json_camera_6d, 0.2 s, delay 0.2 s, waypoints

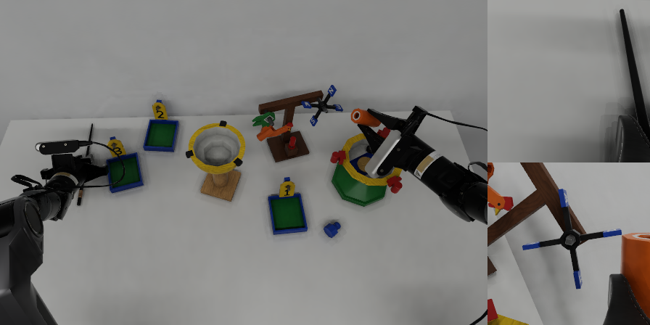R 246 -83 721, -54 -63 56, 42 -77 -48, 27. L -392 -7 906, -7 -40 92, 100 -6 5, 19. Camera 782, 0 -52 -86
{"right": {"position": [0.246, -0.083, 0.721], "rotation": [-0.732, 0.024, -0.681, 0.417, -0.775, -0.476], "gripper": 0.027}, "left": {"position": [-0.392, -0.007, 0.906], "rotation": [-0.038, -0.916, -0.399, 0.997, -0.064, 0.052], "gripper": 0.019}}

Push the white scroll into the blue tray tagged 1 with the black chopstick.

{"right": {"position": [0.247, -0.083, 0.721], "rotation": [-0.731, 0.031, -0.682, 0.414, -0.774, -0.479], "gripper": 0.000}, "left": {"position": [-0.390, -0.009, 0.906], "rotation": [-0.037, -0.912, -0.409, 0.996, -0.065, 0.053], "gripper": 0.015}}
